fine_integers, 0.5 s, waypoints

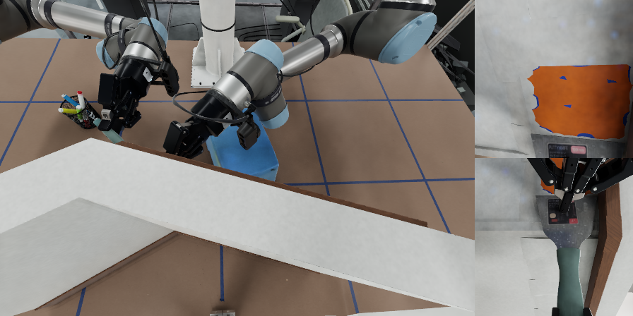R 570 -219 350, 99 -17 1, -1 0 100, 26. L 657 -107 347, 69 -69 -22, 15 -16 98, 1. Camera 803 9 703, -41 7 -91, 6 100 5
56998,-21883,35012,12827,10761,10840,2650,65727,-10692,34712,16869,6975,5645,98

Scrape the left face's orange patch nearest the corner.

58149,-18647,35129,12850,10773,10829,2,66963,-7304,35014,16847,6974,5647,119
